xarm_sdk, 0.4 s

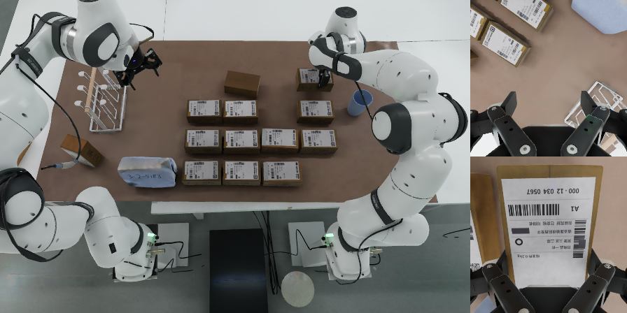R 635 -340 75, -3 2 -100, 100 -2 -3, 85. L 468 318 304, 2 -6 -100, -56 83 -6, 88. Camera -140 10 1135, 37 1 -93, -1 -100 -1
right.set_servo_cartesian([634.9, -340.5, 75.2, -178.1, -1.0, 89.1])
right.set_gripper_position(818)
left.set_servo_cartesian([468.0, 317.7, 303.9, -176.8, -0.9, -146.2])
left.set_gripper_position(843)

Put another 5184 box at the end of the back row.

right.set_servo_cartesian([637.8, -340.7, 53.7, -179.4, -1.1, 89.3])
right.set_gripper_position(426)
left.set_servo_cartesian([501.2, 267.5, 271.6, -175.0, -1.2, -138.7])
left.set_gripper_position(846)
